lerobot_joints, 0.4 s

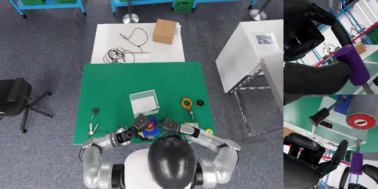R joints -29 -42 63 -115 50 8 -8, 264 -80 195, 18 46 -87, 44 76 49, 72, tips 36 110 136, 47 162 149, 30 99 79, 7 105 80, -18 110 73. L joints -35 22 -64 -124 -69 -41 18, 303 12 244, 42 -15 -89, -72 54 -43, 21, tips 75 -130 90, 90 -128 135, 48 -91 76, 27 -99 79, 11 -103 74. Camera 51 53 1287, 42 0 -91, -4 -100 -2
{"right_j1.pos": -28.9, "right_j2.pos": -41.8, "right_j3.pos": 62.6, "right_j4.pos": -114.9, "right_j5.pos": 50.0, "right_j6.pos": 8.4, "right_j7.pos": -7.6, "right_grip.pos": 71, "right_thumb_x.pos": 35.6, "right_thumb_y.pos": 110.0, "right_thumb_z.pos": 135.6, "right_index_x.pos": 46.9, "right_index_y.pos": 161.6, "right_index_z.pos": 149.2, "right_middle_x.pos": 29.9, "right_middle_y.pos": 99.1, "right_middle_z.pos": 79.4, "right_ring_x.pos": 6.7, "right_ring_y.pos": 105.3, "right_ring_z.pos": 80.1, "right_little_x.pos": -18.3, "right_little_y.pos": 110.3, "right_little_z.pos": 73.1, "left_j1.pos": -35.3, "left_j2.pos": 22.0, "left_j3.pos": -64.0, "left_j4.pos": -123.8, "left_j5.pos": -69.4, "left_j6.pos": -41.5, "left_j7.pos": 18.2, "left_grip.pos": 21, "left_thumb_x.pos": 74.8, "left_thumb_y.pos": -129.9, "left_thumb_z.pos": 89.7, "left_index_x.pos": 90.2, "left_index_y.pos": -128.1, "left_index_z.pos": 135.0, "left_middle_x.pos": 47.6, "left_middle_y.pos": -91.2, "left_middle_z.pos": 75.6, "left_ring_x.pos": 27.3, "left_ring_y.pos": -98.9, "left_ring_z.pos": 79.3, "left_little_x.pos": 11.0, "left_little_y.pos": -103.4, "left_little_z.pos": 74.3}

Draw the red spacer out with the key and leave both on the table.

{"right_j1.pos": -21.1, "right_j2.pos": -33.8, "right_j3.pos": 66.5, "right_j4.pos": -104.2, "right_j5.pos": 62.9, "right_j6.pos": -2.1, "right_j7.pos": 0.3, "right_grip.pos": 78, "right_thumb_x.pos": 35.6, "right_thumb_y.pos": 108.6, "right_thumb_z.pos": 136.5, "right_index_x.pos": 47.0, "right_index_y.pos": 162.7, "right_index_z.pos": 149.2, "right_middle_x.pos": 29.9, "right_middle_y.pos": 99.1, "right_middle_z.pos": 79.4, "right_ring_x.pos": 6.7, "right_ring_y.pos": 105.3, "right_ring_z.pos": 80.1, "right_little_x.pos": -18.3, "right_little_y.pos": 110.3, "right_little_z.pos": 73.1, "left_j1.pos": -23.2, "left_j2.pos": 11.0, "left_j3.pos": -56.4, "left_j4.pos": -120.6, "left_j5.pos": -70.8, "left_j6.pos": -49.7, "left_j7.pos": 30.5, "left_grip.pos": 0, "left_thumb_x.pos": 74.9, "left_thumb_y.pos": -129.9, "left_thumb_z.pos": 89.9, "left_index_x.pos": 90.2, "left_index_y.pos": -128.1, "left_index_z.pos": 135.0, "left_middle_x.pos": 47.6, "left_middle_y.pos": -91.2, "left_middle_z.pos": 75.6, "left_ring_x.pos": 27.3, "left_ring_y.pos": -98.9, "left_ring_z.pos": 79.3, "left_little_x.pos": 11.0, "left_little_y.pos": -103.4, "left_little_z.pos": 74.2}
